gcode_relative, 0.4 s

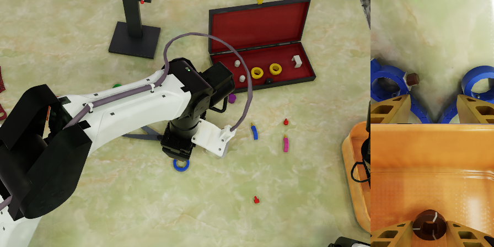R 182 -454 45, -2 -57 -82, -100 2 1, 30. L 274 -21 22, 1 -1 -100, -94 35 -2, 42. Camera 2 3 707, 42 -4 -91, -2 -100 4

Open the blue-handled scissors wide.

T1 G91 G1 X0.0 Y0.0 Z0.0 A0.0 B0.0 C0.0 S0.0
T2 G91 G1 X0.9 Y-1.2 Z-1.5 A-0.1 B-0.3 C0.0 S71.6
